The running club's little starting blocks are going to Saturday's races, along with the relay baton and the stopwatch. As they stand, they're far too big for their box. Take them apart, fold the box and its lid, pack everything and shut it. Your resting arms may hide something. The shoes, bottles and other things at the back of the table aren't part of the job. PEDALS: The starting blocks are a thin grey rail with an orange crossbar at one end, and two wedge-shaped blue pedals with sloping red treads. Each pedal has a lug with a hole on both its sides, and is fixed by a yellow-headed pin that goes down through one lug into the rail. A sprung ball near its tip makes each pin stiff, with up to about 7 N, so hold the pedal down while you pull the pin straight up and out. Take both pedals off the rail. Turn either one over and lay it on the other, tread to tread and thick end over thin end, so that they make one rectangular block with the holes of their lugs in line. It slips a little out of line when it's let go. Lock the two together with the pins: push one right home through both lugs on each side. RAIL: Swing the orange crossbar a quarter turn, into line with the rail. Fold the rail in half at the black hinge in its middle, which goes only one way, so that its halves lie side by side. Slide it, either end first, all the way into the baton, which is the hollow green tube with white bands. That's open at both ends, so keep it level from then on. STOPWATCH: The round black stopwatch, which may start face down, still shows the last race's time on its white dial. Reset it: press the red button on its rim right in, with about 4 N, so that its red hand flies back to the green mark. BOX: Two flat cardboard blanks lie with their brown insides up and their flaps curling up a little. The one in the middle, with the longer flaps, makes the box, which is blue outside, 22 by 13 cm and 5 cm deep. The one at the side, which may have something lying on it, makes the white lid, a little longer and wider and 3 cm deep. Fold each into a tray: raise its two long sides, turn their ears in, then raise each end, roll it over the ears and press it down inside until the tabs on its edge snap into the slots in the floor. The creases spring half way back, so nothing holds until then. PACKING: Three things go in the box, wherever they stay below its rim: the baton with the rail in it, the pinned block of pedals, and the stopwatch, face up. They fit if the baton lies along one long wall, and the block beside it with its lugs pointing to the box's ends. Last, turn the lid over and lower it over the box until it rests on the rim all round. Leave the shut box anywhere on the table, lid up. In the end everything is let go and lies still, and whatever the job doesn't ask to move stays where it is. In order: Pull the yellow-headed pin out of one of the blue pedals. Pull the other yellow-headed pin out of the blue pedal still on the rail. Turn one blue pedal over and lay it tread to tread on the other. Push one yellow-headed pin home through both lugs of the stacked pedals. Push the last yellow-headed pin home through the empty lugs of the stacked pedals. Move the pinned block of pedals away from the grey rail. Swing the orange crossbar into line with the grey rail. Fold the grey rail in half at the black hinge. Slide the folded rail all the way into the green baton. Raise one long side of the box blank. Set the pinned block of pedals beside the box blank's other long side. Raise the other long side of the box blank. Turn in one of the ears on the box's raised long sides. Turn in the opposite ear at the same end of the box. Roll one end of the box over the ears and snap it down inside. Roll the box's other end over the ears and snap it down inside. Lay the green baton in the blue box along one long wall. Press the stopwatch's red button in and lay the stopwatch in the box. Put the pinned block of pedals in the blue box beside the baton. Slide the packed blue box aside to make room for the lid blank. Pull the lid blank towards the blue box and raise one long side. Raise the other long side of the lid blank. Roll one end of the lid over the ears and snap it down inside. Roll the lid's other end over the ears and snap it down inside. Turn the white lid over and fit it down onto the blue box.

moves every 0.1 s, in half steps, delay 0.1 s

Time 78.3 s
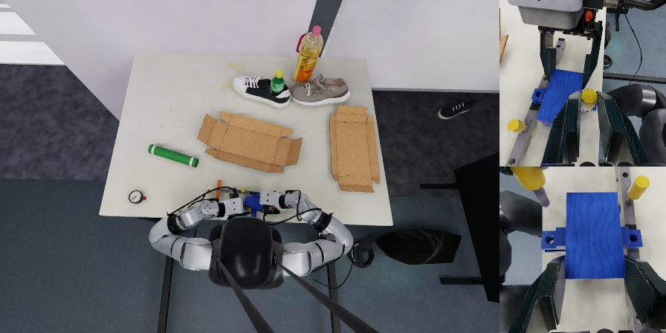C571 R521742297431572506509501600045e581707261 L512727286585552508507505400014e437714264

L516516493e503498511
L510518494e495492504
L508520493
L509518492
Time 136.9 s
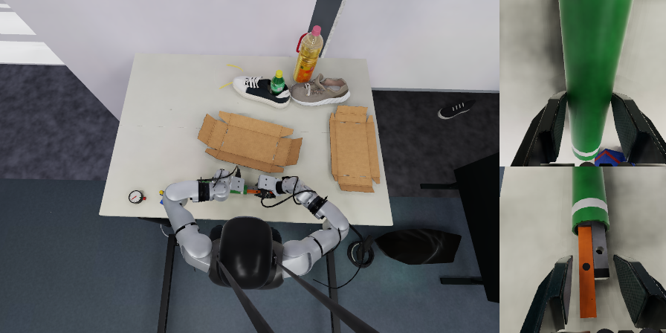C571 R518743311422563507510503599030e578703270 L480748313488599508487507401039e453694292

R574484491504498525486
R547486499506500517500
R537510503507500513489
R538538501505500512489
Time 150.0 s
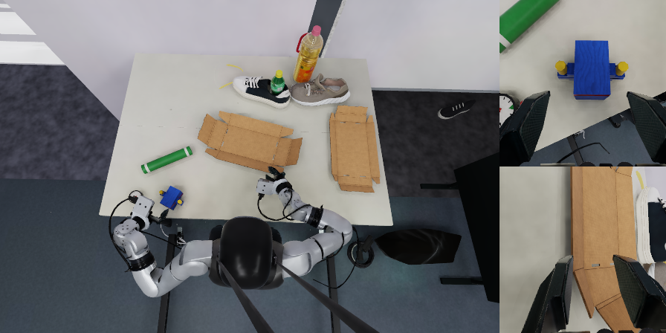C571 R528735328459554574518426564035e580703268 L428730292529570565589505454072e437711228

R496516503 L510502499
R495516502 L505502496
R494516503 L502502497
R495512502 Le494482490
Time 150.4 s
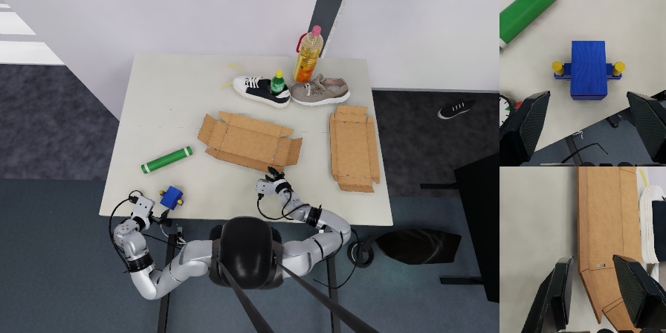C571 R528738329459554574518426564035e579704268 L429730292531570564588504453072e436709227

R497506501 Le496484491
R497502498
R494500499
R495500497
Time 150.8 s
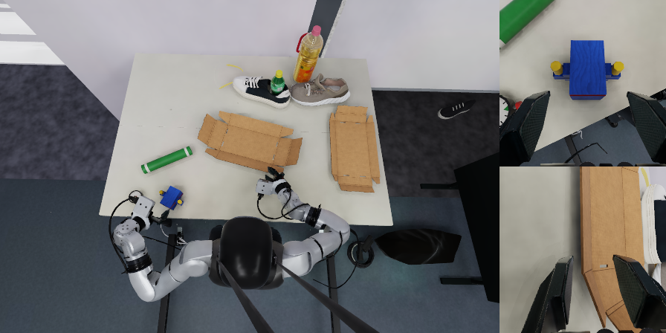C571 R528739329459554574518426564035e579705268 L429730292531570564588503453072e436707226

R497500498
hold
hold
hold
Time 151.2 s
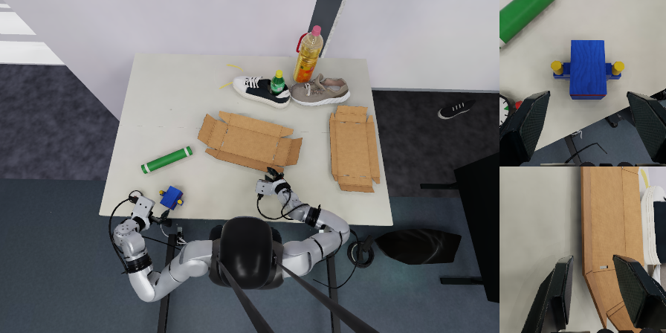C571 R528739329459553574518425564035e579705268 L429730292531570564588503453072e436707226

hold
R493502508 L504522505
R489504515502500501500 L507542508
R492506514 L505540507
R495508513 L502538508
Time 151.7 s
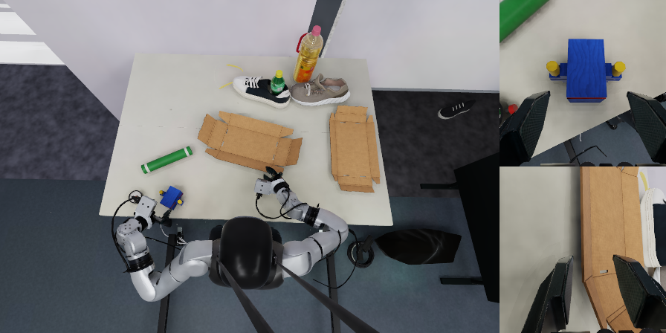C571 R526740330458553574518425564035e578706269 L430734293532569564588503453072e437709226

R494506515 L504534509
R493506517 L504534509
R495506513 L503528506
R496506511 L502522508
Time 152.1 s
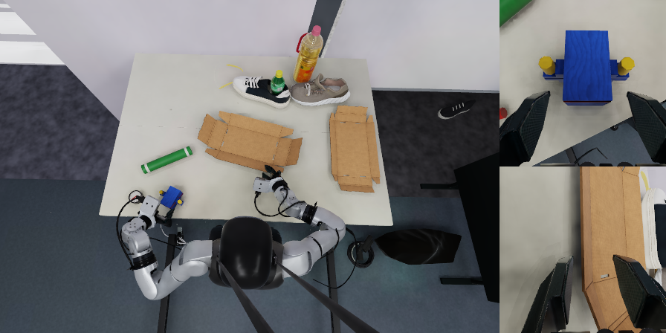C571 R525741332458552574518425563035e576707270 L430740295532570564588502453072e438711227

R497504510 L504516509
R496504511 L504514509
R494504510 L504514509
R494504510 L506516510
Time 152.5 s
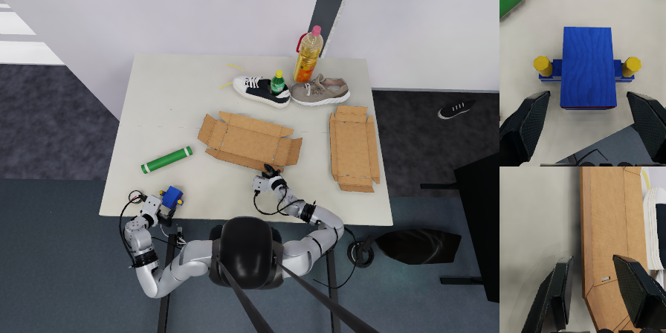C571 R525742334459552574518425563035e575708271 L431742296532570564588503453072e438712228

R497502510 L504512509
R499500506 L502508505
R498500503 L501504503
R496498503500498500489
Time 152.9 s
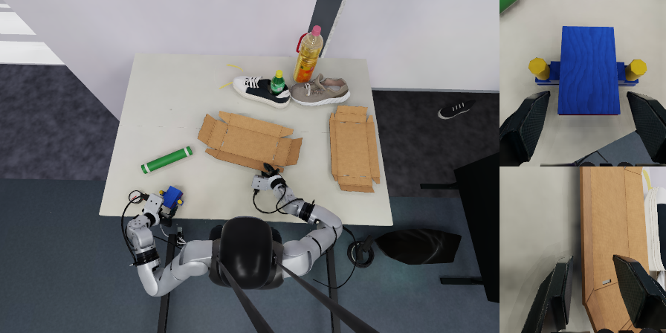C571 R524743335459552574518425563035e575709272 L432744297532570564588502453072e438713229

R499498502500498500489
R499498502500500500493
hold
hold
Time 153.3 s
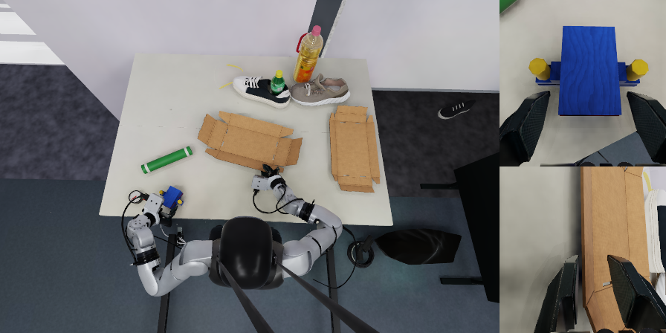C571 R524743335458552574518425563025e574708272 L432744297532570564588503453072e438713229

hold
R499498502502500501488 L500500500500500500460
R499500502502500501488 L500500500500500500460
R499498502502500501493 L500500500500500500460
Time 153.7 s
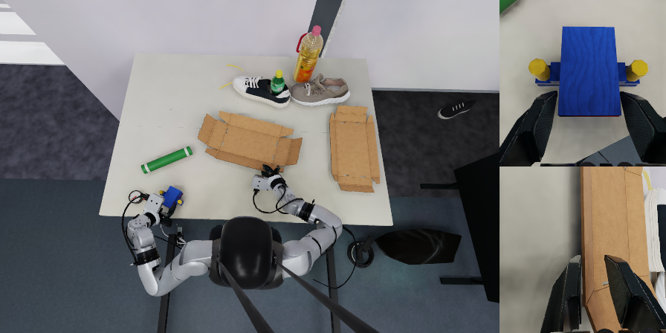C571 R524743335458553574518425563017e574708272 L432744298531570564588503453052e438713229

L501500498500500500460
L501500498500500500460
L500500500500500500460
R500500500500500500487
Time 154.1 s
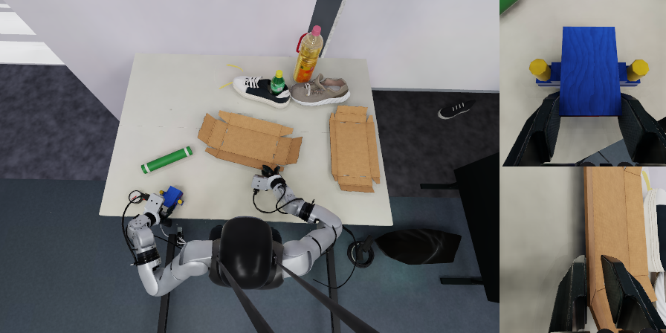C571 R524743335458552575518424563013e574709272 L432744298531570564588503453046e438714229

R501500498500500500487
hold
R499504497
R501504498
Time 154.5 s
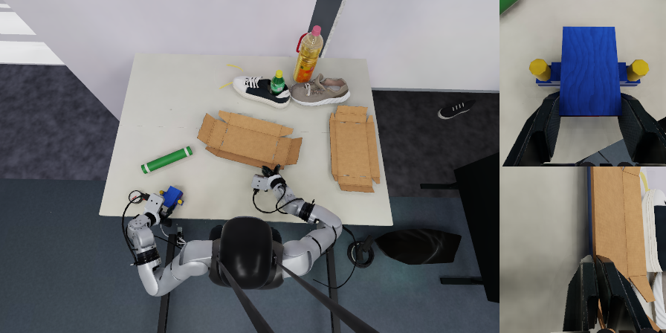C571 R524742335458551575518424562002e574708272 L432744298531570564588503453046e438714229

hold
R501504498
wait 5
R504498468485496503499
R508496438474490506499
R499492440475490507499
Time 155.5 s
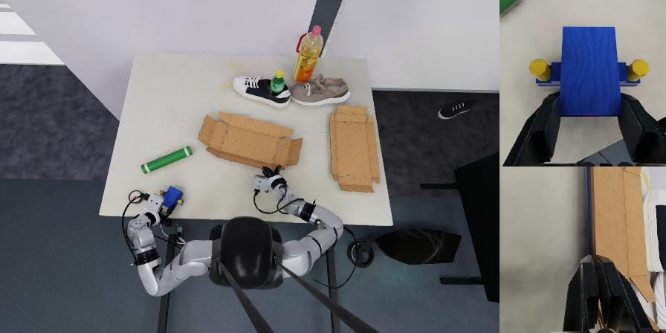C571 R525742333457554573518426565002e576707271 L432744298531570564588503453046e438714229

R498492442473490508499
R497492436467490509499
R501492434461490508499
R500492438460490510499
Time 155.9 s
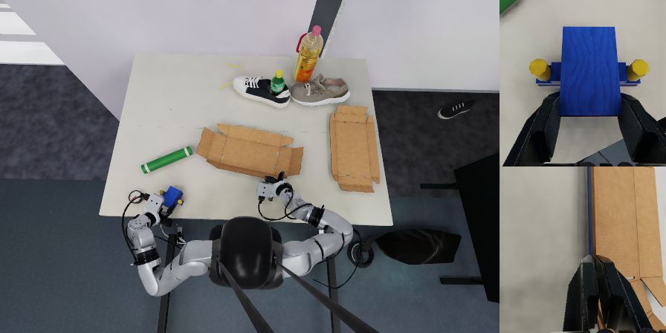C571 R527741323452564560516439578002e581702267 L432744298531570564588503453046e438714229

R499494444458490509499
R501496450458490509499
R500498452457492508499
R501498453457492508499
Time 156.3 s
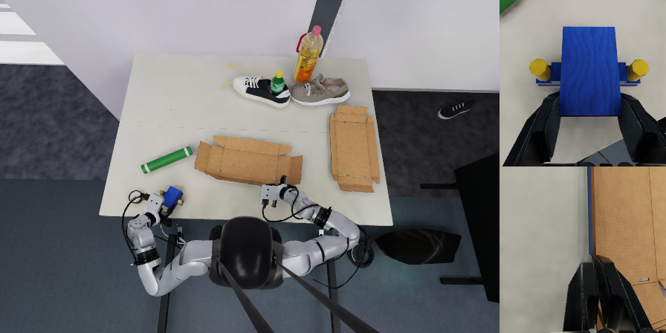C571 R527740314446573540513460591002e583697265 L432744298531570564588503453046e438714229

R503498449458492506499
R504498447458492506499
R504500440461492503499
R503500442468494505499
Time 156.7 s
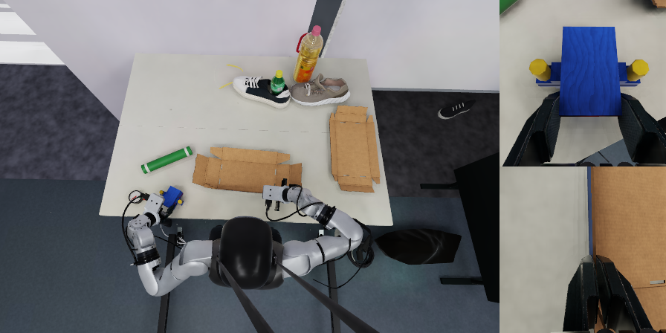C571 R527740306441579519509483598002e584694264 L432744298531570564588503453046e438714229

R503500454477496503499
R501500462485496503499
R501500466490496501499
R500502468491496500499
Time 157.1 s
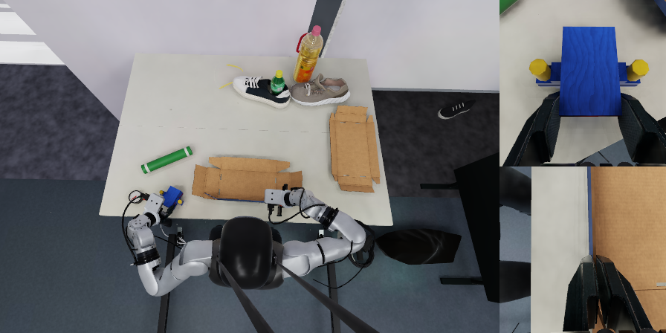C571 R528740299440580507506495600002e585692262 L432744298531570564588503453046e438714229

R500500472493496501499
R499500477495498502499
R500500479
R499502481496500500499
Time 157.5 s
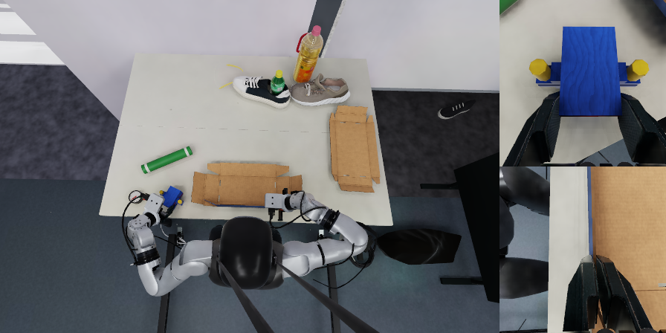C571 R528740295440580503503498600002e585690261 L432744298531570564588503453046e438714229

R499502481496498500499
R501502487
R500502491
R500500496
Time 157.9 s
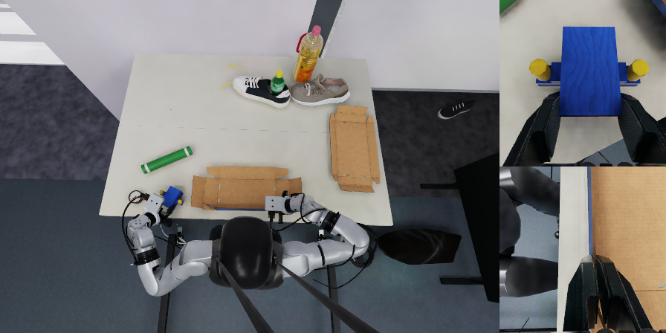C571 R528740292440580501502499600002e586689260 L432744298531570564588503453046e438714229

hold
hold
hold
hold
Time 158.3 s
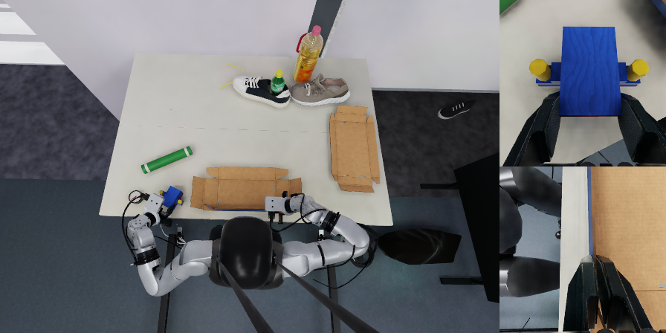C571 R528740292440580501501500600002e586689259 L432744298531570564588503453046e438714229

hold
hold
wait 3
L500456500
L500410500
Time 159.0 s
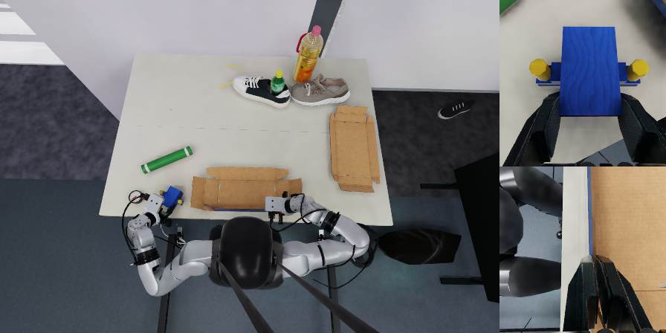C571 R528740291440580501502501600002e586689259 L431744297531571564589503454046e438713229

L512384507
L523388513502504497490
L543428526502506497490
L555460540502510497490
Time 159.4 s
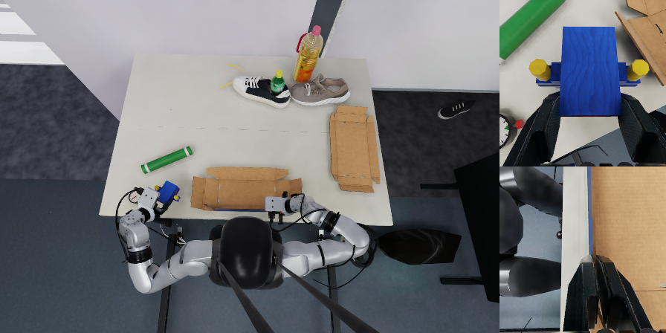C571 R528740291440580501502501600002e586689259 L433727299531571563588505452046e433707233

L558486540500510496490
L558498540497512498490
L563504543497512498490
L569504545497514498490
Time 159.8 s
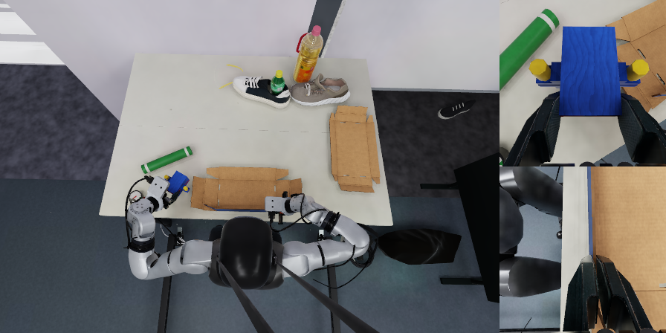C571 R528740291440580501502501600002e586689259 L443722307535570562584505447046e430706243

L569508545497514498490
L569508545496514500490
L567510544496514500490
L567510544494512499490
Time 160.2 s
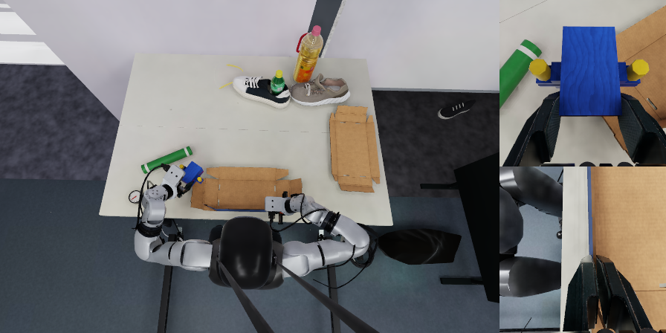C571 R528740291440580501502501600002e586689259 L455722317541570559580505440046e431707256

L567512544494512499490
L569512545494514499490
L569512545496512500490
L569506548497508501490
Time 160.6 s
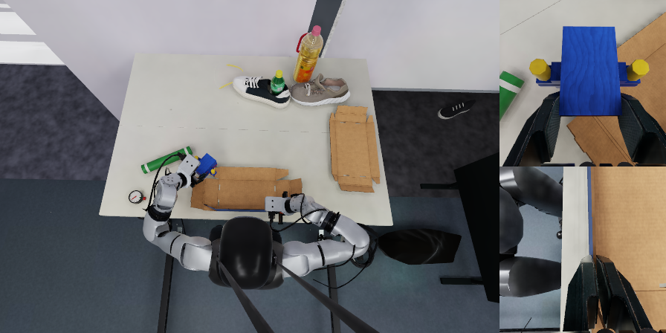C571 R528740291440580501502501600002e586689259 L467723325546570554575503433046e435707269

L568506547499506502490
L566506546
L566504546501498503490
L569500548
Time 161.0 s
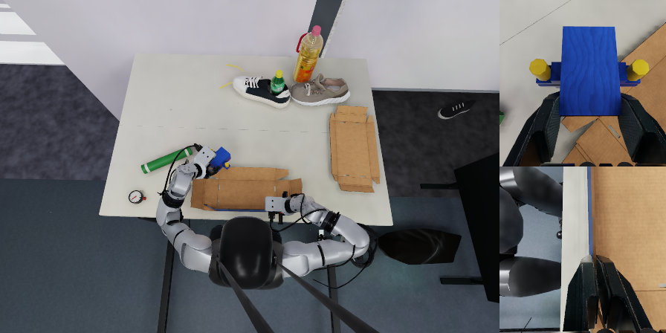C571 R528740291440580501502501600002e586689259 L479724333547571552573503431046e444708280

L573500541500496500490
L579500540500494500490
L579498540501494498490
L581498539503494499490
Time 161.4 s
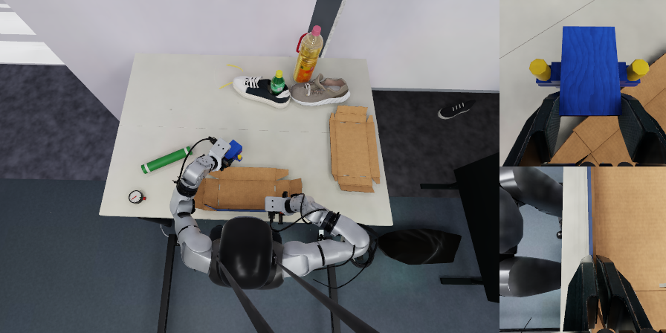C571 R528740291440580501502501600002e586689259 L491726340543572554576503435046e454708288

L582498542503492499490
L565494539506492501490
L535512531508494502490
L523530520508498502490
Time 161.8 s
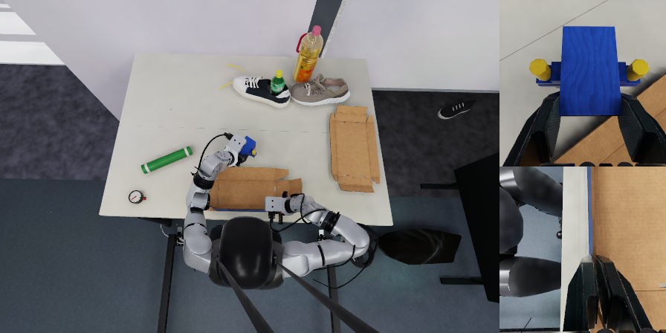C571 R528740291440580501502501600002e586689259 L503729345542573554579501438046e465708291

L518538513509500500490
L519538506508502498490
L517534503510504499490e487516486
L520532502511506497490e488514489
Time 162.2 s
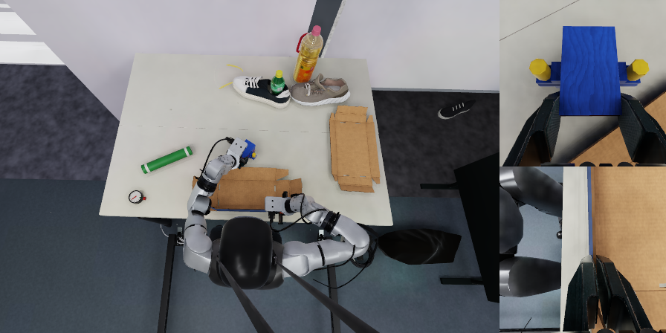C571 R528740291440580501502501600002e586689259 L503740346538574555581502441046e465713289

L522522501509506496490
L526512499507508495490
L520506497504506497490
L519504495501506498490
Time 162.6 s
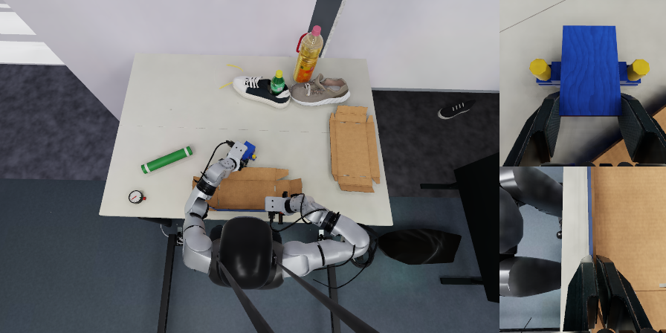C571 R528740291440580501502501600002e586689259 L504744346539571559581504441046e463715287

L516504493
L516504493497506501490
L516504493
L516504493
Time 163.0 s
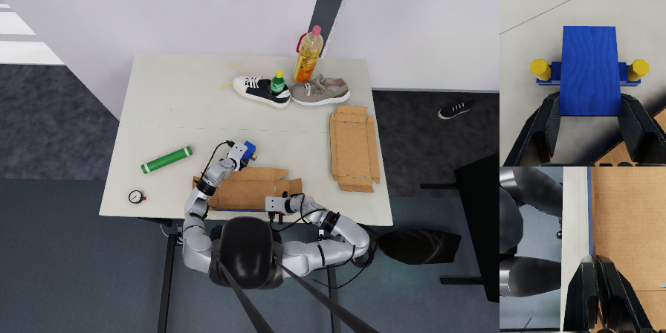C571 R528740291440580501502501600002e586689259 L504744346540570559581504441046e463715286

L516504493
L516504493497506501517
L514504492497506501517
L514502492499506502514
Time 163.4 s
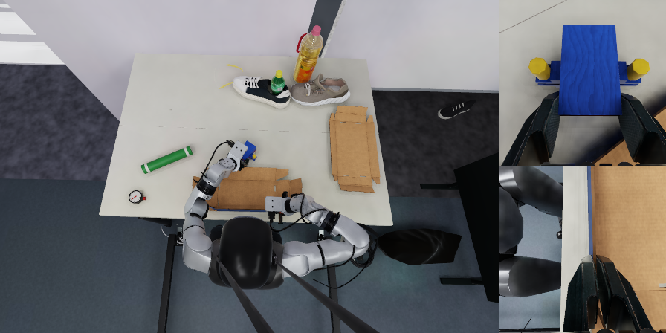C571 R528740291440580501502501600002e586689259 L504745346540572557580503440054e463715287

L515488502505504498500
L512486502
L507490504
L505492503
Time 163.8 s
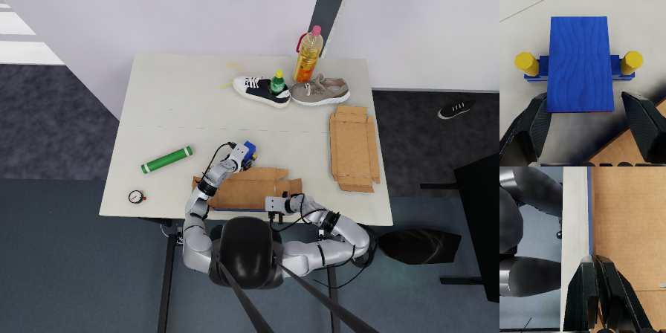C571 R528740291440580501502501600002e586689259 L505746345541572556579503439062e464715287

L503466502500500500508
L502438501500500500508
L496434491497508501505
L492448482494518503500
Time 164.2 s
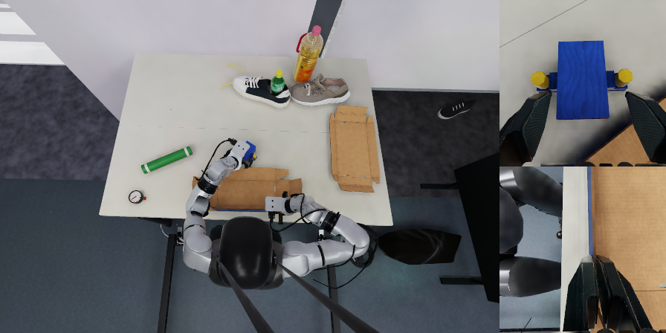C571 R528740291440580501502501600002e586689259 L506738346541571558579505438069e464712289

L485476473492528507500
L485498466490536510500
L487512463490540510500
L491512463490542510500
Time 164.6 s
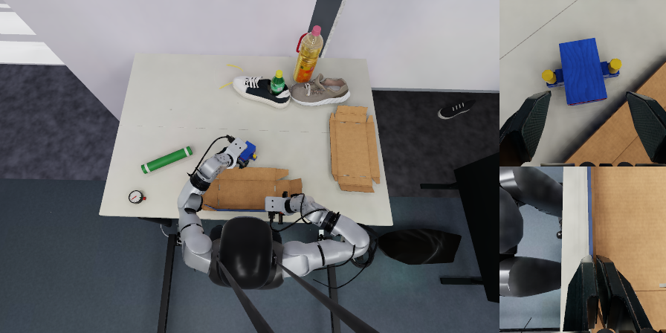C571 R528740291440580501502501600002e586689259 L502733343545575549567507426070e458706291

L488510464492542509506
L485510466492542509506
L483510470494542510500
L479510472493540512500
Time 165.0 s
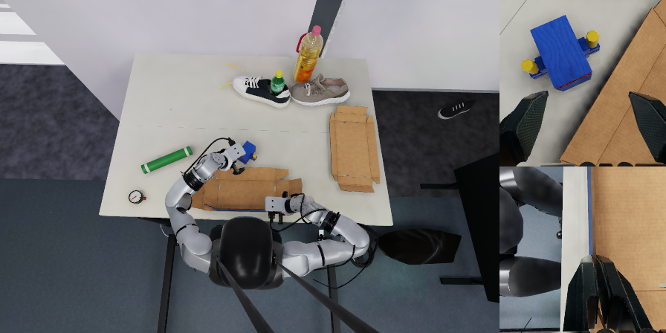C571 R528740291440580501502501600002e586689259 L500734336551580532545507411075e451699290

L479510472493540512500
L476510473493538512500
L476508477494536510505
L478506483495530509505
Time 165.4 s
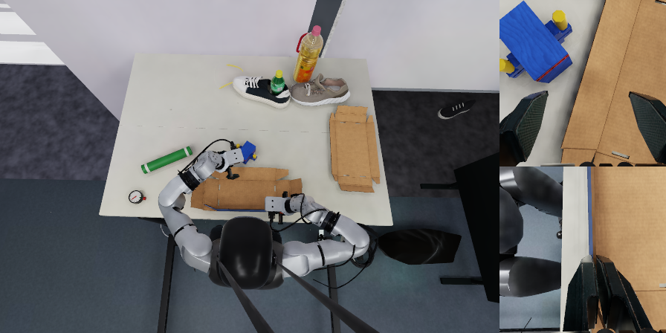C571 R528740291440580501502501600002e586689259 L497736330552584515520505402077e448695290

L480506486496524507500
L485502494498512503500
L486500497501510503500
L486498497500510504500
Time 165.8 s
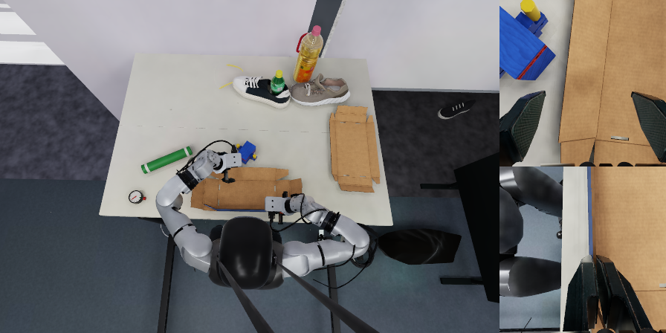C571 R528740291440580501502501600002e586689259 L495737327550587505505503400080e447693289

L484498496500514504500
L485498494498516503500
L485500498498510503500
L489498503
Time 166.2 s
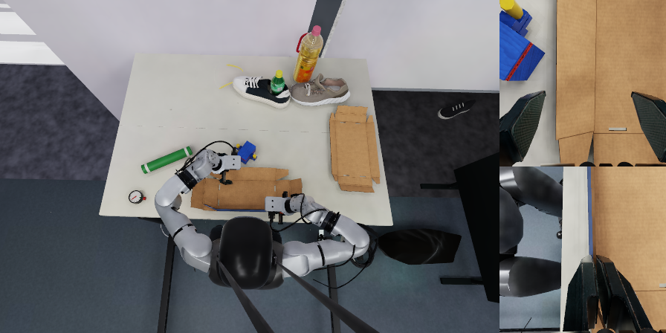C571 R528740291440580501502501600002e586689259 L494738324548588499494502400080e447692289

L492496507
L495496509
L495496509
L495496509
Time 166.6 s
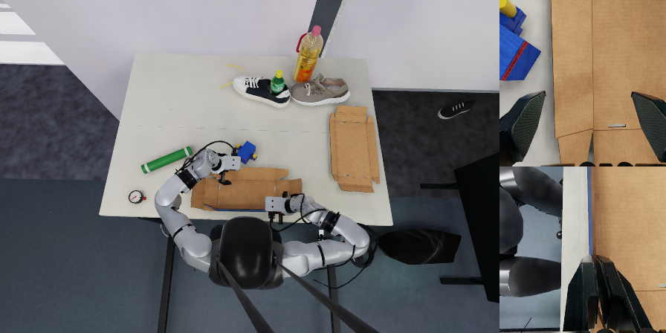C571 R528740291440580501502501600002e586689259 L493738324546588497492501400080e447692289

L497496505
L497496505
L498498503
hold
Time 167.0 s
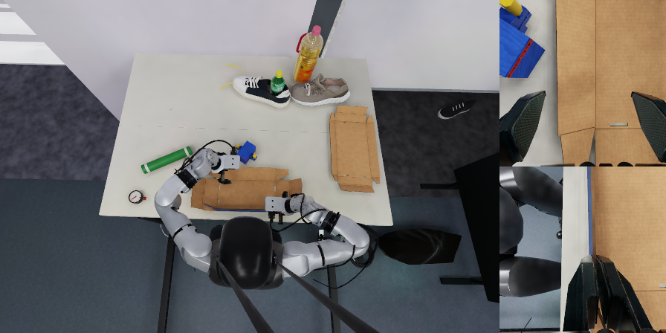C571 R528740291440580501502501600002e586689259 L493737325547588498494502400080e447692289

hold
hold
L500518500
L500536500501500498500
L500546500
